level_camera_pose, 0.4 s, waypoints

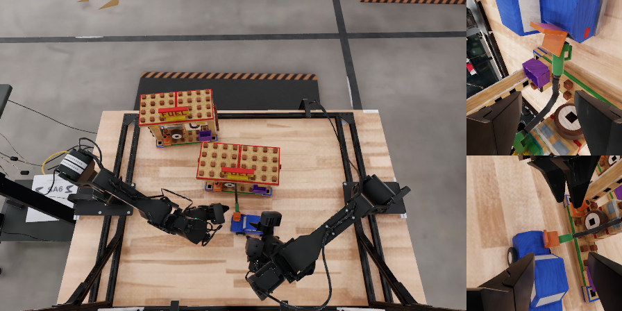R 44 879 148, -52 66 54, 23 -50 84, 40. L -51 935 232, 75 54 38, -62 77 13, 39. Camera 1050, -1 91 42, 100 1 0
R511720287448566554523450584040 L487734308575554538438577513039

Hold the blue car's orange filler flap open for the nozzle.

done
